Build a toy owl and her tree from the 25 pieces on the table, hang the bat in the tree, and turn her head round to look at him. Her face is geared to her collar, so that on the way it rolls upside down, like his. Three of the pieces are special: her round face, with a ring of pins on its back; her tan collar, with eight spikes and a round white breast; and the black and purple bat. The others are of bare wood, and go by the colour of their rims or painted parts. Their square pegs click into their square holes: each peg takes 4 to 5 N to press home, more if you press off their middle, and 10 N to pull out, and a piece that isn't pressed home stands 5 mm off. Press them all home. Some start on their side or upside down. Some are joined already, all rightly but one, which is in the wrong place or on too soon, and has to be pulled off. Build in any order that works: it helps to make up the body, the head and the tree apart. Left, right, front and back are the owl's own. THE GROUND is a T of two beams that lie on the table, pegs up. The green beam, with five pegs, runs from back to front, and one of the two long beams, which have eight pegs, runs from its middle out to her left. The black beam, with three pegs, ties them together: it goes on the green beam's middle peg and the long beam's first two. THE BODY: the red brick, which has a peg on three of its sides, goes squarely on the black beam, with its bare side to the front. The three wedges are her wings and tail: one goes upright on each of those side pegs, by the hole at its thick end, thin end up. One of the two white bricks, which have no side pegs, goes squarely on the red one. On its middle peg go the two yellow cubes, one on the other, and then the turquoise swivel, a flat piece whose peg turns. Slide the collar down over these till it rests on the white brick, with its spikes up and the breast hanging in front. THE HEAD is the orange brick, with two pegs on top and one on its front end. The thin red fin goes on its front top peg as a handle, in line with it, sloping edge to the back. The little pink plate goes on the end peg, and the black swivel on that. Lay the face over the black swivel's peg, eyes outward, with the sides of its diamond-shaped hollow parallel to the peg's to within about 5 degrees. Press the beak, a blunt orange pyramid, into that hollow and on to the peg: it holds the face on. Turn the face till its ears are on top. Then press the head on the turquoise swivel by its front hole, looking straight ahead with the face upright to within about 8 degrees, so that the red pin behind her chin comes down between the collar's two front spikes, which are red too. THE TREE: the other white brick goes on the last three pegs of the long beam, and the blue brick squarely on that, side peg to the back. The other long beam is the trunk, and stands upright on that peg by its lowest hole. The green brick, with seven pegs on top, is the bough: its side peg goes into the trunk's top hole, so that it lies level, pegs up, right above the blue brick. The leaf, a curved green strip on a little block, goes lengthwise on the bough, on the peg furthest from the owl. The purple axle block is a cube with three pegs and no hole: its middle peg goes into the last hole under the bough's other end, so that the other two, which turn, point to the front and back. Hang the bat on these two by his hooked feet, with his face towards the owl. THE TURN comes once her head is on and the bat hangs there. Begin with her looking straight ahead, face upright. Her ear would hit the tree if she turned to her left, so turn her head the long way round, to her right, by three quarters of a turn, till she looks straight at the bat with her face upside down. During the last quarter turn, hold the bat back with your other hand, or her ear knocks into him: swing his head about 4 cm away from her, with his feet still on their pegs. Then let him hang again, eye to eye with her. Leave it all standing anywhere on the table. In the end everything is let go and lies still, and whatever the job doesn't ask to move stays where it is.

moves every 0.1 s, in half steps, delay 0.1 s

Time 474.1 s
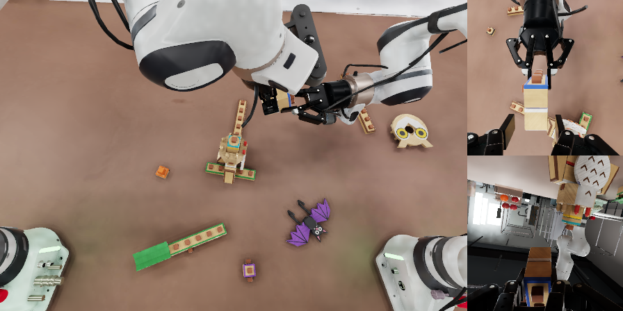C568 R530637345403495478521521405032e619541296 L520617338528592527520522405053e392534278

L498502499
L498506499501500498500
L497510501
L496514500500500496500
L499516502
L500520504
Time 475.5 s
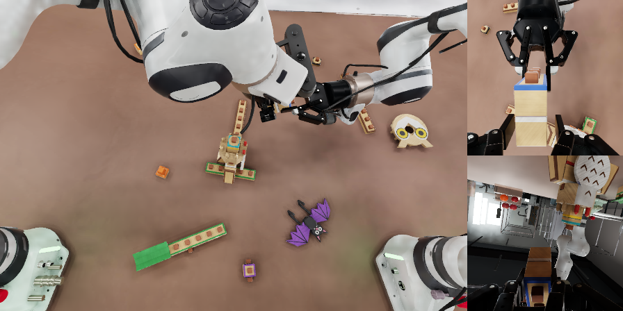C568 R530637345403495477521521405032e619541297 L521629341530592527519522404053e394536282

L511502505
L512498503
L512496503
L512496503
L511496505
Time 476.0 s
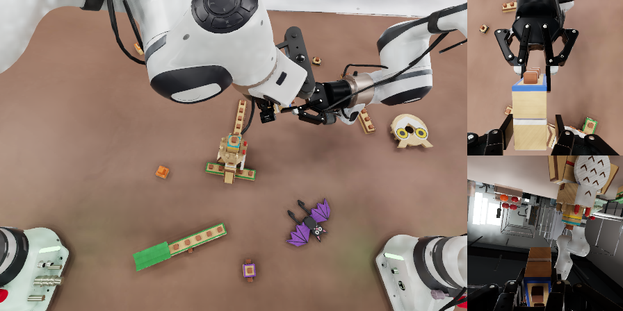C568 R530637345403495477521521405032e619541297 L521630341530592527520522404053e395537283

L509498504
L507500503
L504502502
hold
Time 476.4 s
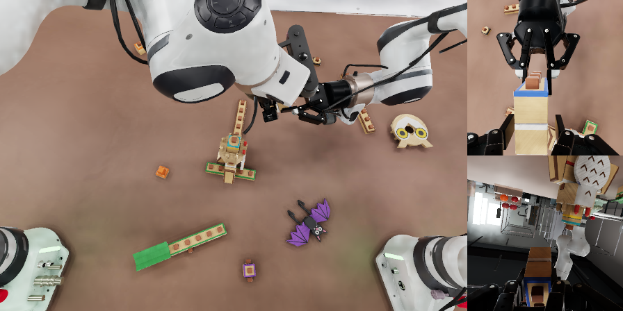C568 R530637345403495477521521405032e619541297 L523629341530591527521522405053e396537283

hold
L496500500501500503460
L496498498501500503460
L496498498501500503460
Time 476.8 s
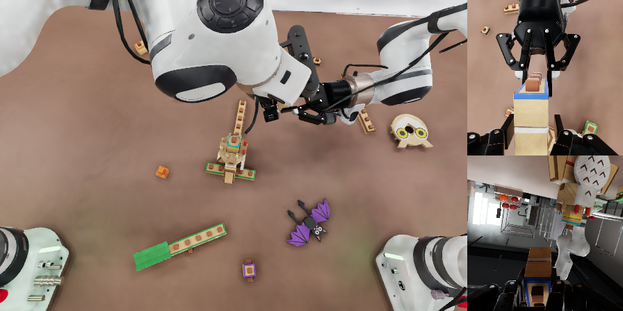C568 R530637345403495477521521405032e619541297 L523630342530591527521522405043e396538283

L498498499500500500466
L498498499500500500468
L498498499500500500468
L498498499500500500468
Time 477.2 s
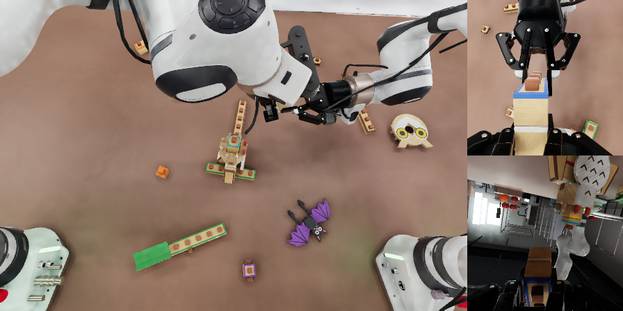C568 R530637345403495477521521405032e619541297 L523630341529592527520522405032e396538283

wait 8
R500500500500500500515
R500500500500500500515
R500500500500500500515
R500500500500500500510
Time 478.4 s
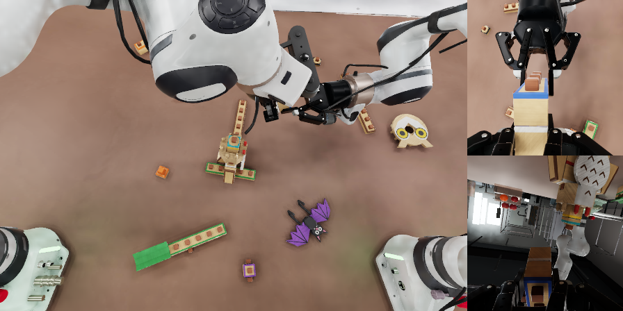C568 R530637345403495477521521405042e619541297 L523630341529592527520522405032e396538283

hold
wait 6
R506500501
R512500503
R528502507
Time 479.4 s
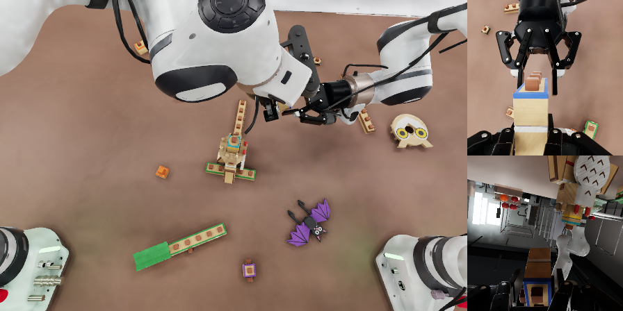C568 R530637345403495477521521405047e619541297 L523629341529592528520522405032e396538283

R542502509
R558504512
R570502515503500499500
R580510527512500493500
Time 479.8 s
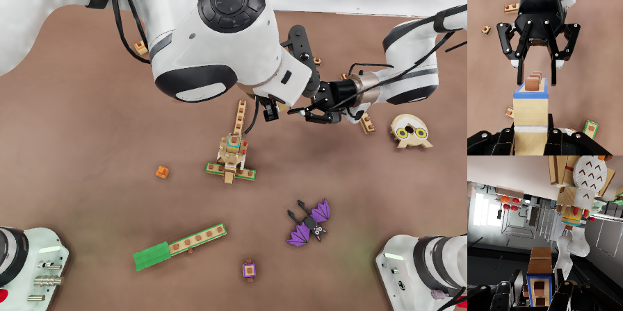C568 R535637346403496478521521404047e621541297 L523629341529592528520522405032e396538283

R584518537520498485500
R591530556540496472500
R594542573556494460500
R599550586570488451506
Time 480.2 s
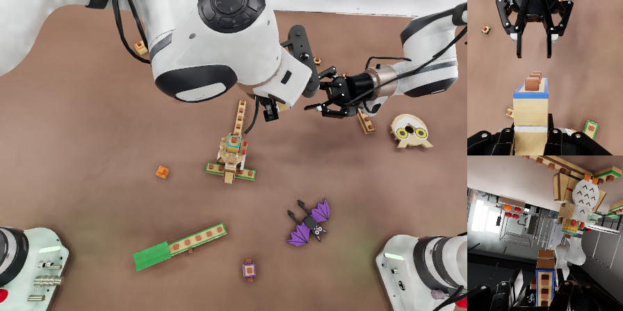C568 R548641353403506478523528407047e624541297 L523629341529592528520522405032e396538283

R600552593577482445506
R602554597578476442506
R602558599578470442500
R600562598575464440500
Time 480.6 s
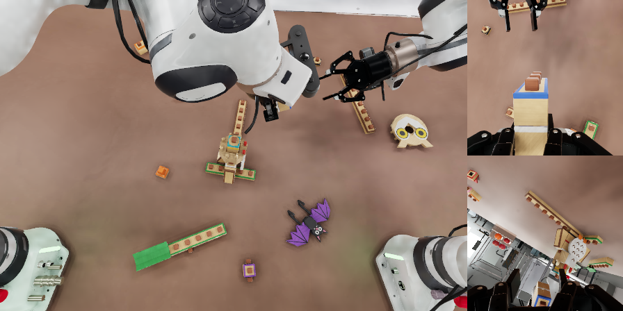C568 R564650367411541480541550423053e625539294 L523629341529592528520522405032e396538283

R597566599571458438500
R597566599565452438500
R599568600560448438500
R601570605556442438500
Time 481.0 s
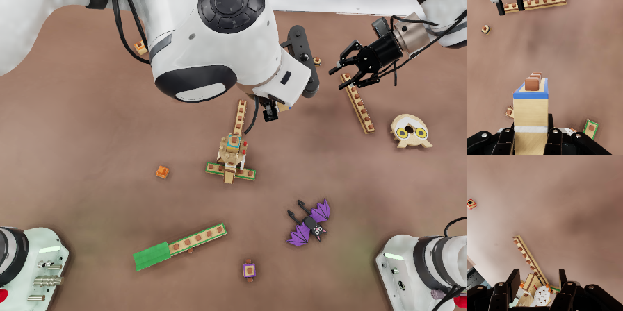C568 R580658381434574485570553452053e623539293 L523629341529592528520522405032e396538283

R602576608550440437500
R604582609541436436500
R603584610536434433500
R594584602529438438500
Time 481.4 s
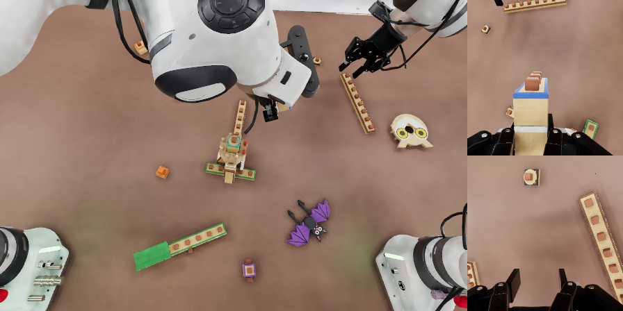C568 R596666396466594493593533487053e620542297 L523629341529592528520522405032e396538283

R584582595522442444500
R563576572514454456500
R549568556509464467500
R531554537503476479500
